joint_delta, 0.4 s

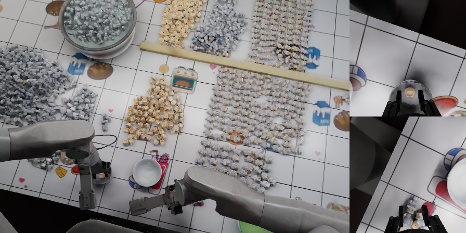R joints 51 34 -93 -118 -5 52 56, 193 -21 41, -11 24 -97, 89 45 1, 34. L joints -89 60 127 -116 13 -12 -59, 231 221 32, -20 -7 -98, -33 94 0, 32. Camera 137 -48 1104, 30 6 -95, 21 -98 0

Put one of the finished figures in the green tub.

R486500494516495486487499
